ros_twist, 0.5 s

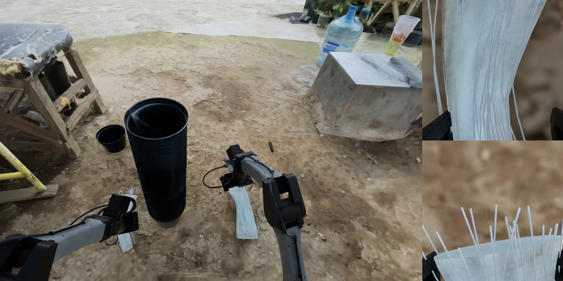R 466 -170 14, 17 4 -98, 31 -95 1, 88. L 287 285 15, 43 12 -89, 24 -97 -2, 74. Camera -73 -35 861, 70 -2 -71, -1 -100 3

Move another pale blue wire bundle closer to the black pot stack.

right_twist: {linear: {x: -0.009, y: -0.007, z: 0.001}, angular: {x: -0.02, y: 0.05, z: 0.00}}
right_gripper: {position: 0.098}
left_twist: {linear: {x: -0.007, y: -0.002, z: 0.001}, angular: {x: 0.00, y: 0.03, z: 0.00}}
left_gripper: {position: 0.098}
